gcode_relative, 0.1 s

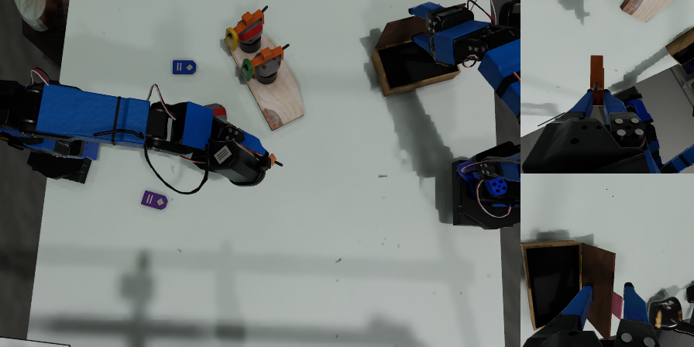R 222 -195 131, 50 28 -82, 74 35 57, 32. L 13 18 125, 1 -74 -67, 90 -29 34, 11. Camera -118 1 722, 16 2 -99, 12 -99 0

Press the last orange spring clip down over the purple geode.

T1 G91 G1 X2.2 Y-4.4 Z0.7 A-0.3 B0.1 C-1.3 S33.2
T2 G91 G1 X0.2 Y-0.5 Z2.0 A-0.2 B1.5 C1.3 S0.0
